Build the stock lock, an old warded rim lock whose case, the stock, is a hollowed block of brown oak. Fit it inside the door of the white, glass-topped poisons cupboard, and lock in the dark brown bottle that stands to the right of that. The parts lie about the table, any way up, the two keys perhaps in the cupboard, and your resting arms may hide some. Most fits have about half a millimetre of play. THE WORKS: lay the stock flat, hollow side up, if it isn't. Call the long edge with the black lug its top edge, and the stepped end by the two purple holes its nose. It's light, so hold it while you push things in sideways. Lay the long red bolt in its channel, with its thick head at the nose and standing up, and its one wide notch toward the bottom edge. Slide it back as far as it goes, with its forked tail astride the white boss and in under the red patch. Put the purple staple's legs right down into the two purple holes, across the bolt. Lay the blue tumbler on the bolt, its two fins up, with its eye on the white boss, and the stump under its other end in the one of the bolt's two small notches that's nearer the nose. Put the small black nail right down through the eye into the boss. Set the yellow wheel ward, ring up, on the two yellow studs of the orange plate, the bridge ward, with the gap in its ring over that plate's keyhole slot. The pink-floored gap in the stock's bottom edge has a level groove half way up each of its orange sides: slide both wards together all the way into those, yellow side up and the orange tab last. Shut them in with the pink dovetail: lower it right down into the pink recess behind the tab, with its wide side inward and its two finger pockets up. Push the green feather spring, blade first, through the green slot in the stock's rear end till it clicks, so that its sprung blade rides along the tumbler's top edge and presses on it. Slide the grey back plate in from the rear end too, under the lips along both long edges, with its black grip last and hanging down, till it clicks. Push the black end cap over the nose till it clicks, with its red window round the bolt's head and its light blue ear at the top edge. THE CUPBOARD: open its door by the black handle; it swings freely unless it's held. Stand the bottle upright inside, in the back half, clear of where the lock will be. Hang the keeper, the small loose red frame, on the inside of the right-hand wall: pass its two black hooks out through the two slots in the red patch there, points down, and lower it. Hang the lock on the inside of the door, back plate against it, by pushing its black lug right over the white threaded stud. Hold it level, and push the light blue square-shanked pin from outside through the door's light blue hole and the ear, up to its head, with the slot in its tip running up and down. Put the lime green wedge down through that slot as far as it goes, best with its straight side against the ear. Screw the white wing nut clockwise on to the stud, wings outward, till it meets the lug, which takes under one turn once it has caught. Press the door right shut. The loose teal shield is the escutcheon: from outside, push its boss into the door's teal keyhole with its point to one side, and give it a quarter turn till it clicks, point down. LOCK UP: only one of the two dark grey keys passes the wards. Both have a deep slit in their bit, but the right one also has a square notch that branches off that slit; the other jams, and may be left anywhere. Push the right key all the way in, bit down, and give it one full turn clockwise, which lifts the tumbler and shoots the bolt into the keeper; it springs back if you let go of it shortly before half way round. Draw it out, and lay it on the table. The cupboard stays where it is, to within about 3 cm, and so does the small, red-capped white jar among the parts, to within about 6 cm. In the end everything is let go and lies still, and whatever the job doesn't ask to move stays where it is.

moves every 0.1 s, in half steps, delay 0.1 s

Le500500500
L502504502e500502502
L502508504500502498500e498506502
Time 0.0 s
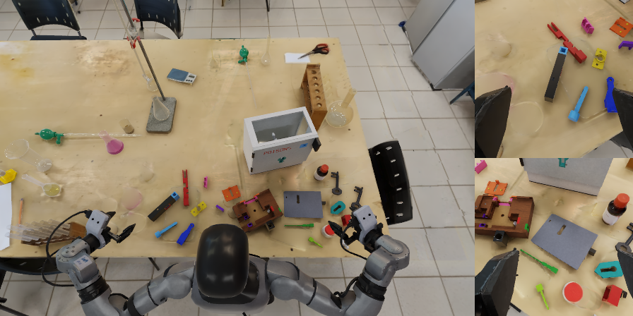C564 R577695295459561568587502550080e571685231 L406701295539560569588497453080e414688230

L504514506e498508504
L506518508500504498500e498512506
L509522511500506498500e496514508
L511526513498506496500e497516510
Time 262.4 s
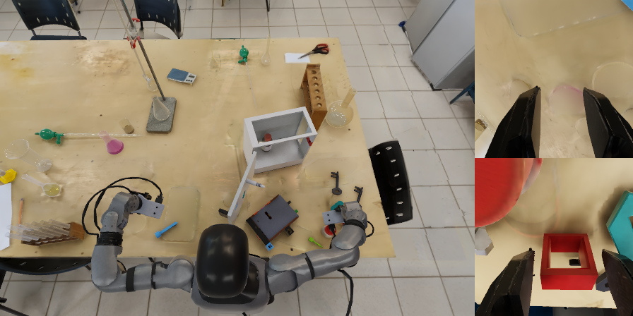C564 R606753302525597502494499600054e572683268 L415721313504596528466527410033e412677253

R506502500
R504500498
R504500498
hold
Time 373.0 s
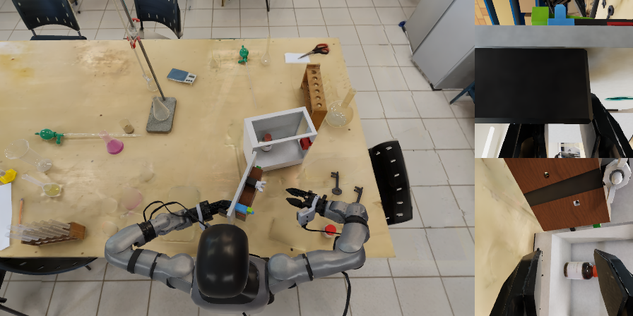C564 R543715317422542546482414548041e571673266 L492704307595500531500600500022e414682270

R624572495476520427500
R626568492474520427500
R630566490471520426500
R632564490470520428500
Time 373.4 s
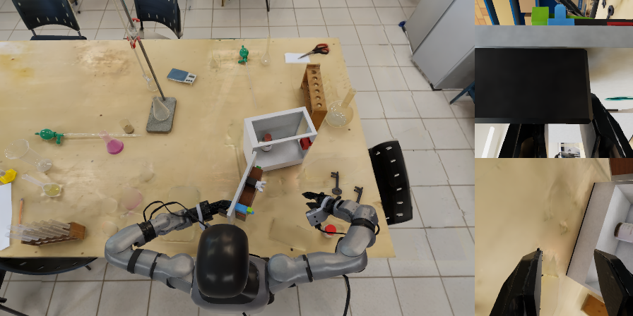C564 R562726317451576544455435561041e571671264 L492704307595500531500600500022e414682270

R634560488468520428500
R632556488468520428500
R629550486467520426500
R629548484467520426500
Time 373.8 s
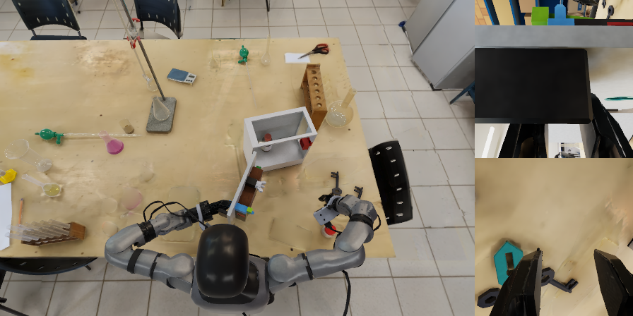C564 R582736315490595530441470575041e571672268 L492704307595500531500600500022e414682270

R601540488477516445500
R576534491486512463500
R552518491495510478500
R536508492497506486500
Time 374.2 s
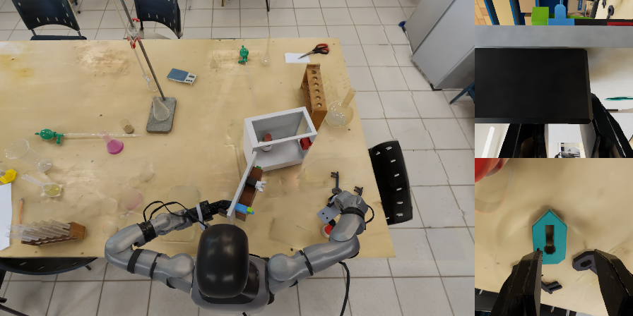C564 R594744315517597518442495581041e569675273 L492704307595500531500600500022e414682270

R526502492497504490500
R521500491498504492500
R520498493498504494500
R519498491498504494500
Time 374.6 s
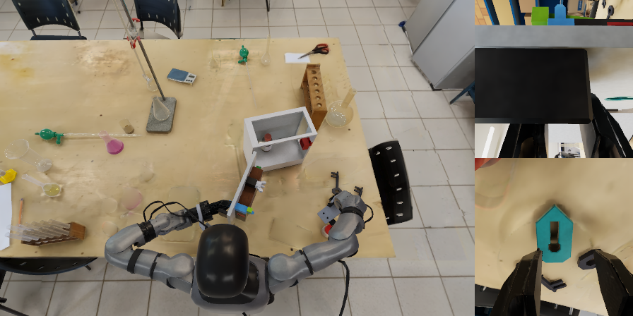C564 R596744315520596517442497582041e569676274 L492704307595500531500600500022e414682270

R517500491498502494500
R512500493
R510500495
R506500496
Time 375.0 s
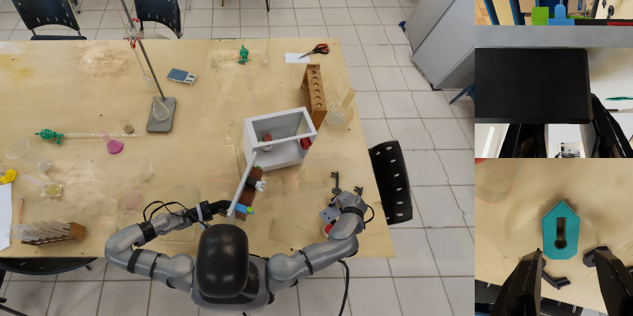C564 R597744314522596517443499582041e569676274 L492704307595500531500600500022e414682270

R504500498
hold
hold
R500498500500500500512
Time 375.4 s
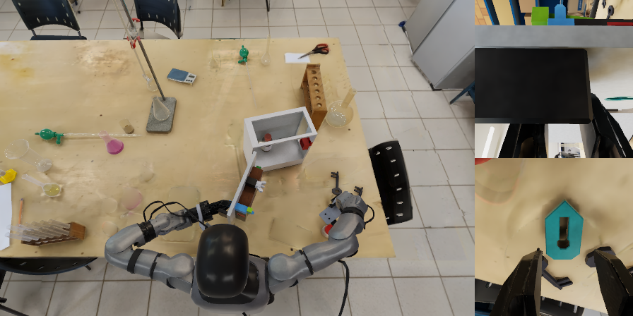C564 R598744314522596516443499582041e569676274 L492704307595500531500600500022e414682270

R500498500500500500512
R500500500500500500507
hold
hold
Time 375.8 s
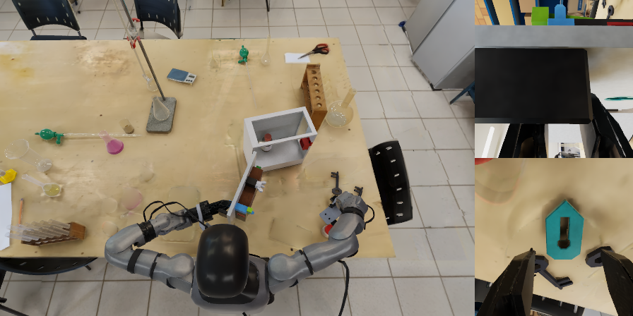C564 R598744314522596516443499582052e569676274 L492704307595500531500600500022e414682270

hold
R504512504502500498500
R508524506504500494500
R512532507504500494500
R511534509
R507532510
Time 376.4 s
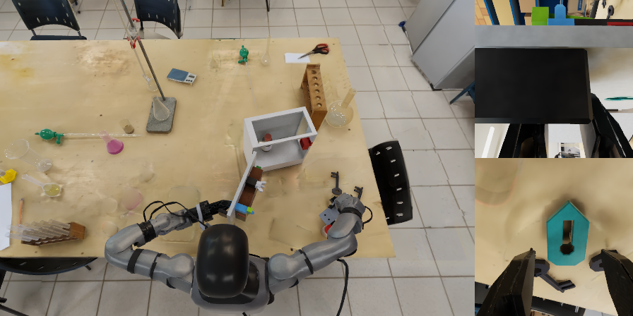C564 R599749314525595517443500582052e569678275 L492704307595500531500600500022e414682270

R510524507
R506516506
R504512504
R502506502
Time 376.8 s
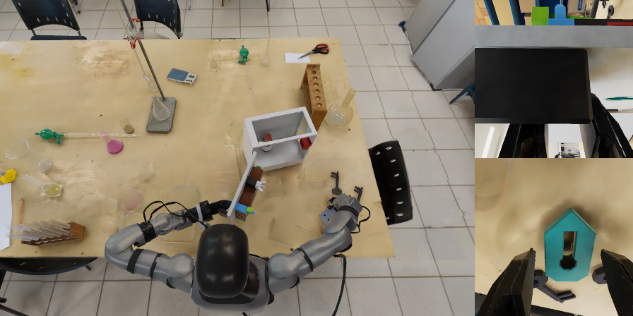C564 R601753315525595518443500582052e568682278 L492704307595500531500600500022e414682270

hold
hold
hold
hold
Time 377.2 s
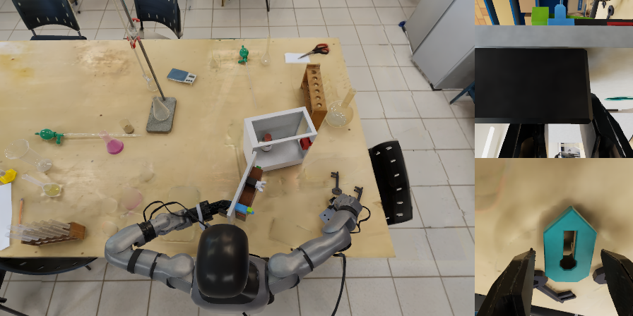C564 R601753315526595518443500582052e568683278 L492704307595500531500600500022e414682270

hold
hold
R500500500500500498473
R500500500500500498473
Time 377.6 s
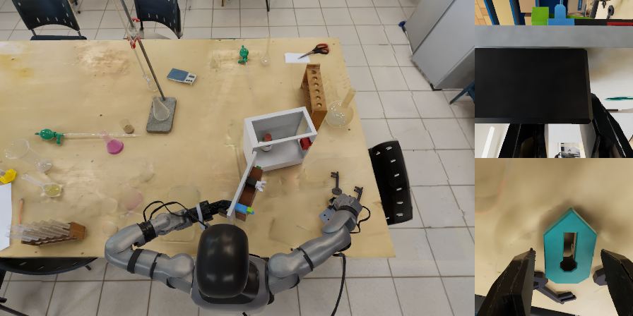C564 R601753315525595518443500582047e567683278 L492704307595500531500600500022e414682270

R500500500500500500484
R500500500498500500489
R500500500498500500489
R500500500500500500489
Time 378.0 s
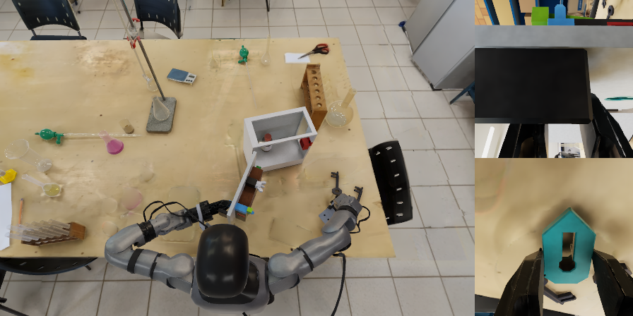C564 R601754315526595517443500582037e567683278 L492704307595500531500600500022e414682270

hold
hold
hold
hold
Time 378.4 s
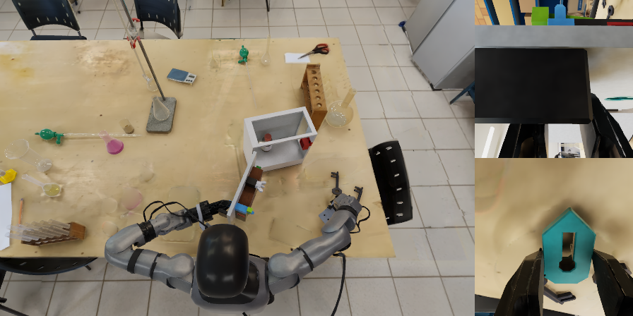C564 R601754315526595518443500582037e567683279 L492704307595500531500600500022e414682270

L500500500500500500514
L500500500500500500510
L498498500500500498507
L498498502
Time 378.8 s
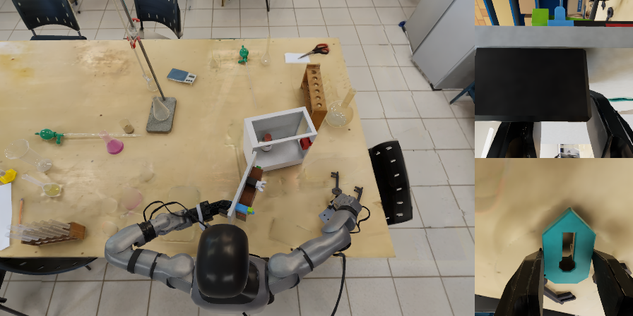C564 R601754315526595518443500582037e567683279 L492704307595500530500600500032e414682270

hold
hold
L498502504
hold
hold
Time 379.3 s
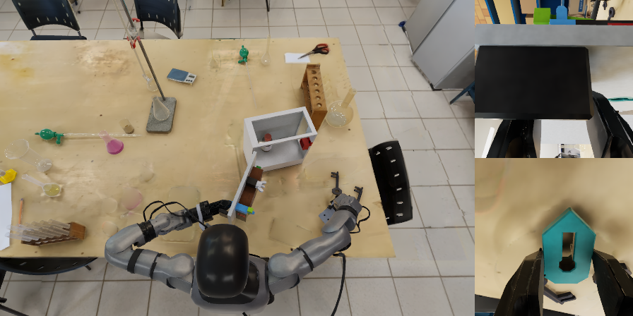C564 R601754315526595518443500582037e567683278 L492704307595499530501600500032e414682270

hold
hold
L488500495
L480500493
L475500489
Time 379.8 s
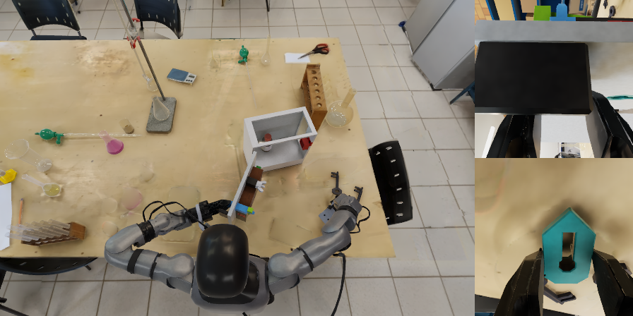C564 R601754315526595518443500582037e567683278 L491704307595499531501600500032e413682269

L479502491
L484502493
L486502495
L486500495
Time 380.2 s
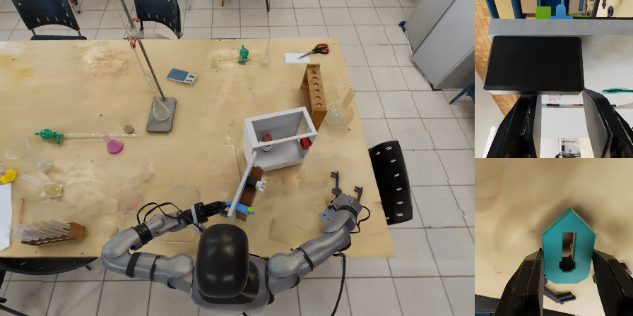C564 R601754315526595518443500582037e567683278 L488704306595499530501600500032e413681266

L486500495
L488502495
L490502497
L494502498
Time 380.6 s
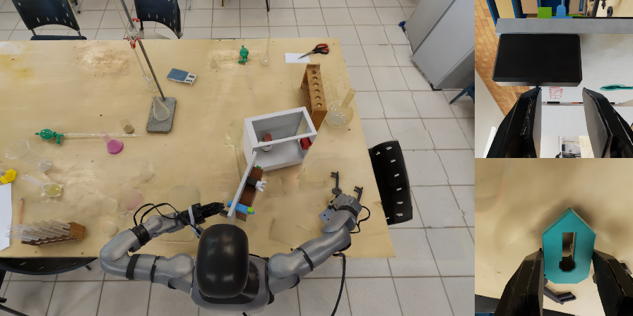C564 R601754315526595517443500582037e567683278 L486704305595499530501600500032e413680264

L496502500
hold
hold
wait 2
L504508538516500495469
